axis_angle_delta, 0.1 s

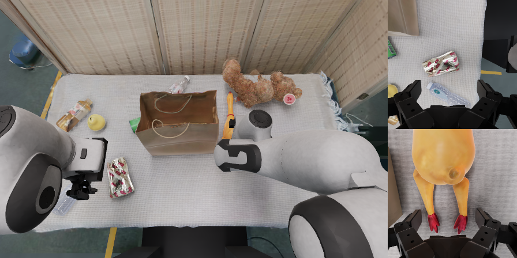R 483 -184 19, 0 7 -100, -3 -100 -7, 80. L 332 258 315, 0 0 -100, -100 -1 0, 85. Camera 215 -15 892, 39 0 -92, -1 -100 0

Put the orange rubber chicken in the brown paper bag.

right position: 0.1 0.0 -0.3; rotation: -0.30 0.08 -0.95 0.6; gripper: 8.0
